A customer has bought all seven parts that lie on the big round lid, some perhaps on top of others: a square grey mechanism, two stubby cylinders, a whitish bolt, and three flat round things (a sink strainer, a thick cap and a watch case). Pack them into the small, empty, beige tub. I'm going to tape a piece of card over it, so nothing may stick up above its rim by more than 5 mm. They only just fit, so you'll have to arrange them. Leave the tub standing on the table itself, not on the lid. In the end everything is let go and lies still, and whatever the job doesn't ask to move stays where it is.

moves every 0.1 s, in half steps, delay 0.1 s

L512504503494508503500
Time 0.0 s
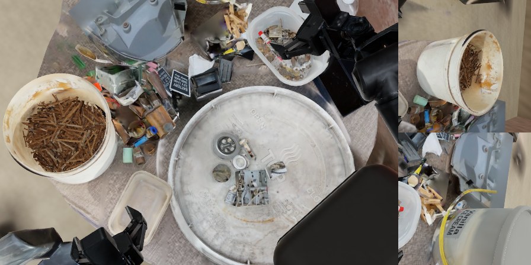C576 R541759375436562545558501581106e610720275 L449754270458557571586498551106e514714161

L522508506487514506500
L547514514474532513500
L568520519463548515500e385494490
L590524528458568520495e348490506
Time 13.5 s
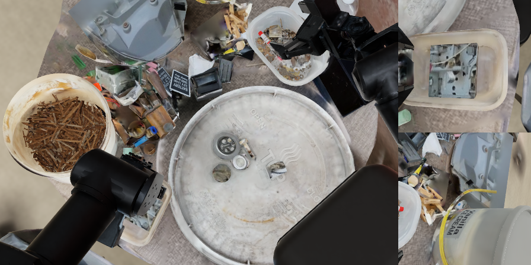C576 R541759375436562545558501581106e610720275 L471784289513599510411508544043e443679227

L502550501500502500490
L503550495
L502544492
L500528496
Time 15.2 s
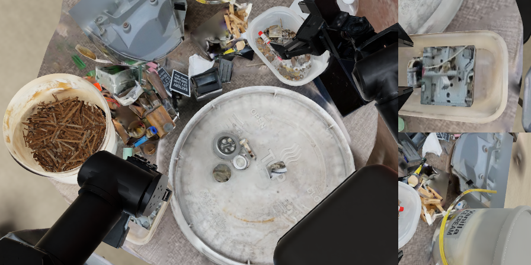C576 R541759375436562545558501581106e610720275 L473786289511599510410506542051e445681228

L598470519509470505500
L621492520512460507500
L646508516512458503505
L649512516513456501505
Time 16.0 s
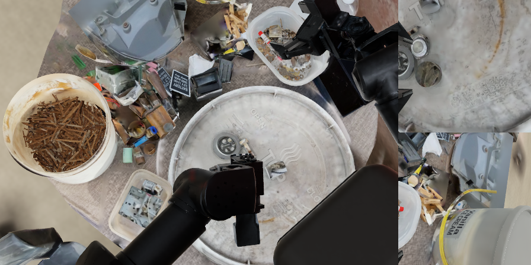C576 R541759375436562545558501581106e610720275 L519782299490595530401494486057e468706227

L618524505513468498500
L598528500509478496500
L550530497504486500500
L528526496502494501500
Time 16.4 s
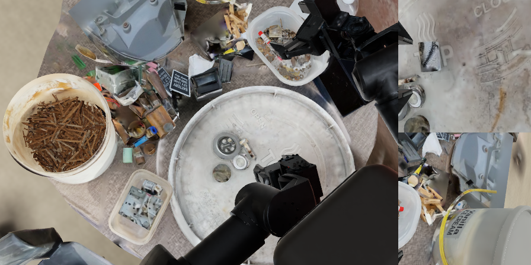C576 R541759375436562545558501581106e610720275 L541786301484591537406497465057e487715226

L505516499
L502506497
hold
hold
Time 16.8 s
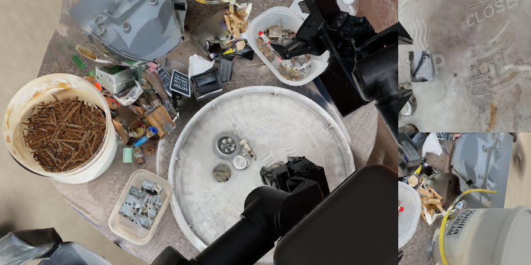C576 R541759375436562545558501581106e610720275 L542788301483591537407497464057e490716226

L497510501499494497500
L497520501500488493500
L496532502498484492500
L495540501498484492500
L497530501499490495500
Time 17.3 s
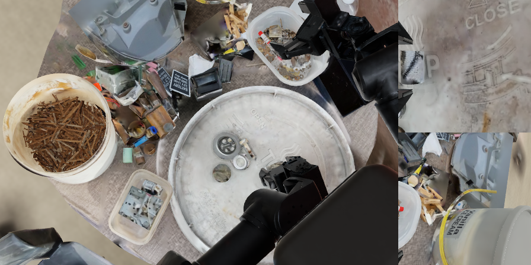C576 R541759375436562545558501581106e610720275 L542793301485592535411502455057e492717225

L497520498
L499508502500500500468
L497504501500500500468
L499500502500500500477
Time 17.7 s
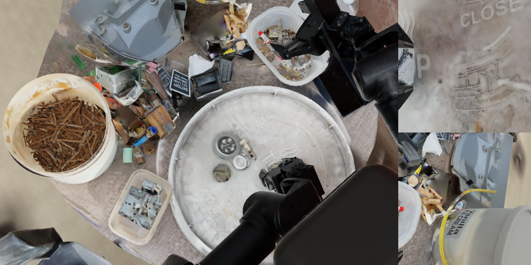C576 R541759375436562545558501581106e610720275 L542796301485593534411503454045e493717224

L499500502500500500485
L497500501500500500485
L497500501500500500485
L494492499
L489482498499502502490
L463472488494510503490
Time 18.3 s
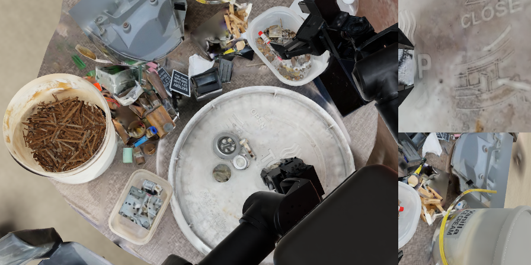C576 R541759375436562545558501581106e610720275 L541794300485593534411502454041e490716224

L441466479489516503490
L398468468486526504490
L377468460482534503490
L354472456481536505490
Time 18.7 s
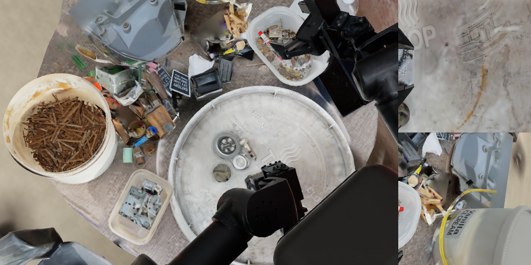C576 R541759375436562545558501581106e610720275 L526789292490596524404497472041e475711222

L353472457482538503490
L351476454482538503490
L351476454482538503490
L353476450481540500490
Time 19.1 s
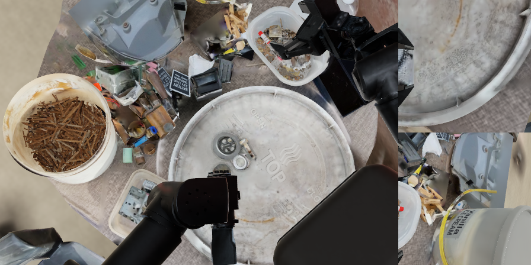C576 R541759375436562545558501581106e610720275 L499785282496599513400496501041e455698219

L351476449482540499490
L353480450484540500490
L358482449484538500490
L385490458487530499490
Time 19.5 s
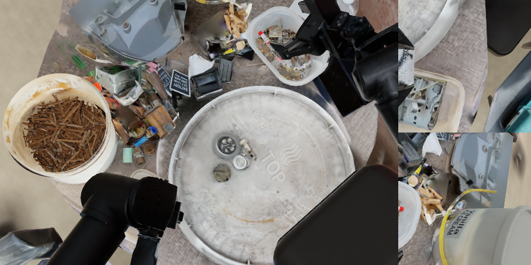C576 R541759375436562545558501581106e610720275 L475782272501600502404501528041e443686217

L408498467489524498490
L449508477492516498490
L469512486497506501490
L489510496
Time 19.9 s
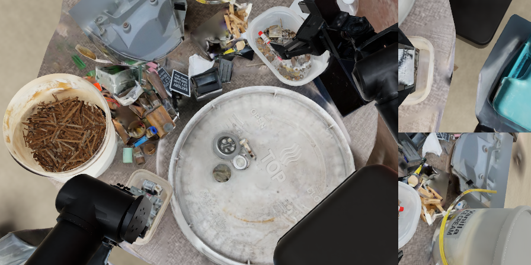C576 R541759375436562545558501581106e610720275 L460782267503600495409505541041e438677216

L493504496
hold
hold
L498504499492502505490
L498508499485504510490
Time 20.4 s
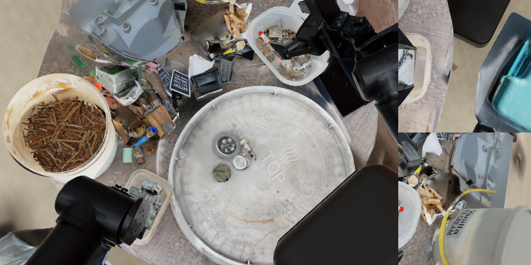C576 R541759375436562545558501581106e610720275 L459783266502600494409504542041e439678217

L504524505483506509490
L502540504485506510490
L501550498490504506490
L503552495e521514527
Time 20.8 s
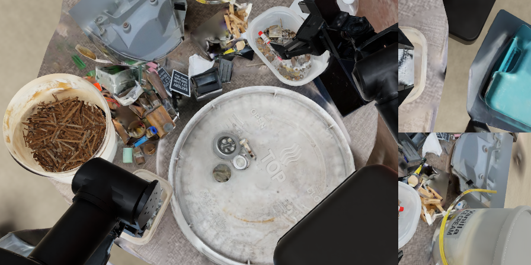C576 R541759375436562545558501581106e610720275 L459788267496599485410503544041e443680225

L500536493
L499518495
L499506497499500502514
L499504497499500502508
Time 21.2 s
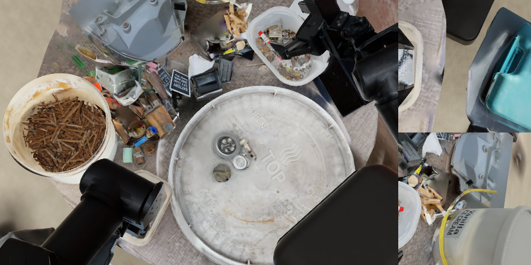C576 R541759375436562545558501581106e610720275 L459794267496599484410503544042e446682228

L499502497500500500506
hold
hold
hold
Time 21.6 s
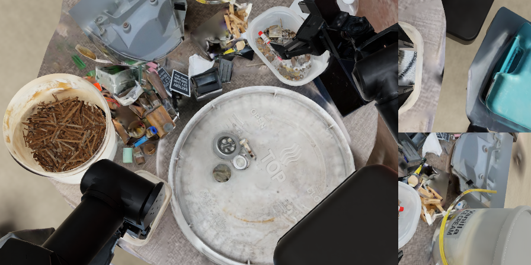C576 R541759375436562545558501581106e610720275 L459794267496599484410503544049e446682228

L499490497
L499480497
L508462507
L518450517503500499500
L546454536510500499500
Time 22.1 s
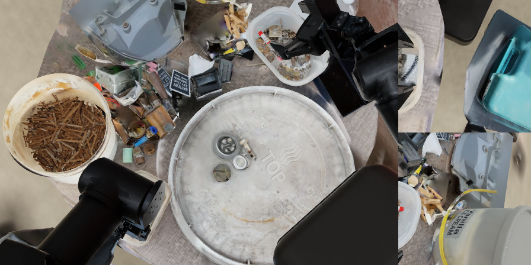C576 R541759375436562545558501581106e610720275 L460790266495598483411503545049e445681228

L566464546512498500500
L598484558514500496505e527508541
L614498570515500495505e540514554
L613504572514502499507
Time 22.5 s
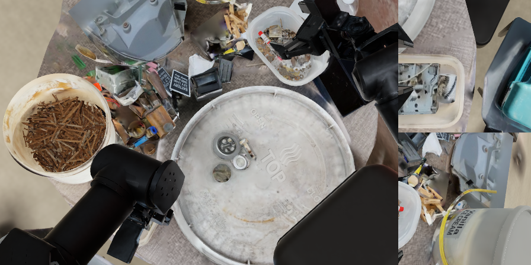C576 R541759375436562545558501581106e610720275 L475784276496600491410500544051e448682232

L617506569515500497500
L624506569516498496506
L618508567515498495500
L602512556512500495500
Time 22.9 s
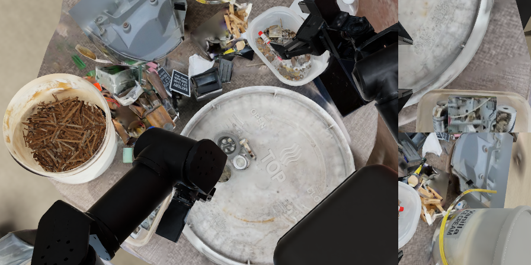C576 R541759375436562545558501581106e610720275 L496785290496600502410495543057e458688241

L580514545511500497500
L549516527505500499500
L530514516
L511508504
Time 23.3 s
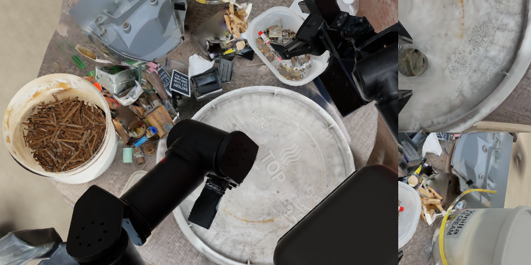C576 R541759375436562545558501581106e610720275 L510788298497600508410494543059e468691246

L506502501
hold
hold
L504510500
L504518500503500499500
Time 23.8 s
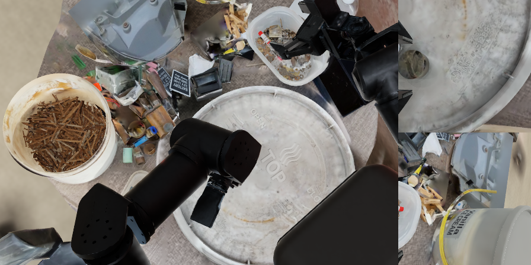C576 R541759375436562545558501581106e610720275 L511789298497600508410494543059e469692247

L504530500
L503538499
L502528497
L504516498
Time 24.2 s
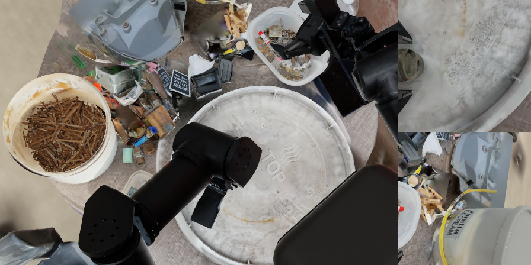C576 R541759375436562545558501581106e610720275 L511794298497600509410494543059e471693247

L503508499500500500465
L502504501500500500465
L502500501500500500475
L502500501500500500485
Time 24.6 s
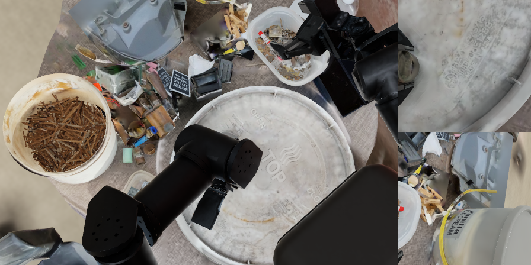C576 R541759375436562545558501581106e610720275 L511796298497600509410494543040e472694247

L502500501500500500485
L502500501500500500485
L502490501
L502478501
L492460498501494498490e478504482
L480448495501486498490e468504472
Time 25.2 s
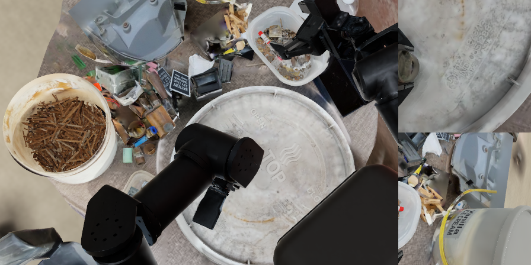C576 R541759375436562545558501581106e610720275 L511793298497600509410493543040e471694246

L457450482499468495490
L436454474500456493490
L401472463500440496490
L389484453500428496490
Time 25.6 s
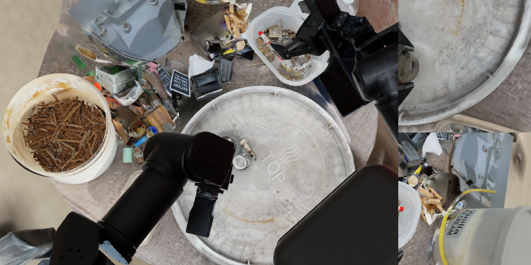C576 R541759375436562545558501581106e610720275 L501784294497600508402495519040e461695235

L379492445499424495490
L377492444500424493490
L379492445500424496490
L382494444499426497490
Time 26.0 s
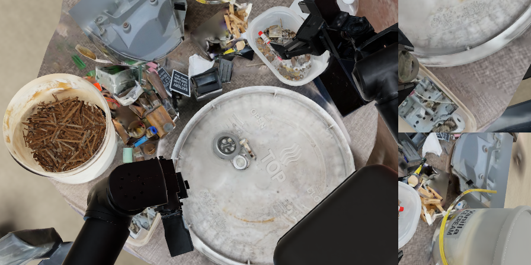C576 R541759375436562545558501581106e610720275 L477782284497600506406499467040e450696214

L406502454499440497490
L421506465501452498490
L455510478501472498490
L475510487500484500490
